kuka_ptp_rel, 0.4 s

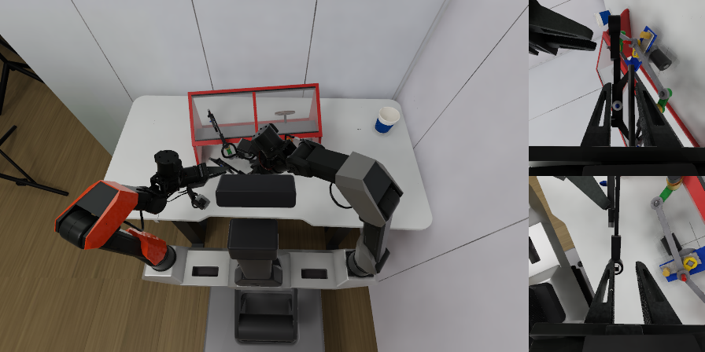R joints 54 108 -82 27 8 -11, 225 26 163, 26 58 -78, 93 -37 4, 22. L joints -26 84 -16 -47 -39 120, 236 119 151, 38 -88 -29, 16 37 -92, 25. Camera -194 -37 892, 48 3 -87, 4 -100 -2

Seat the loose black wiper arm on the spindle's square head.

R: PTP_REL {A1 1.67, A2 1.10, A3 -2.13, A4 1.42, A5 -1.59, A6 3.77}
R: GRIP(22.8)
L: PTP_REL {A1 -0.11, A2 0.02, A3 -0.40, A4 0.08, A5 0.07, A6 0.07}
L: GRIP(0.0)
